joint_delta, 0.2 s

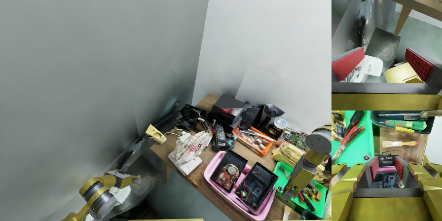R joints -92 59 -104 118 37 -117 -21, 263 -532 105, -23 0 -97, -74 65 17, 36. L joints -70 -97 138 -109 30 73 -23, 383 178 28, 45 -17 -88, -34 -94 1, 83. Torso joints 268. Base. Camera 62 0 857, 68 -1 -73, -2 -100 0

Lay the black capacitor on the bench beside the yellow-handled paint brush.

R446514489511441547492488
